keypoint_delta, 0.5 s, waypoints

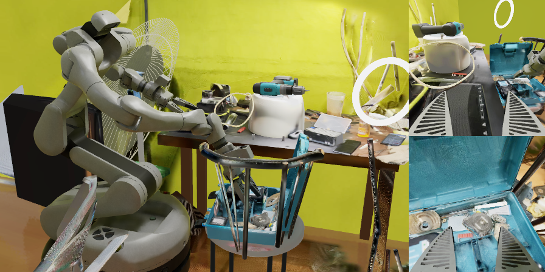R 187 834 1572, 50 83 -24, -43 1 -90, 97. L -63 619 2014, 87 40 -30, -32 -1 -95, 119. Camera 932, 0 34 94, 100 0 0

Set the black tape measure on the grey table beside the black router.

R522518503503498475484498496
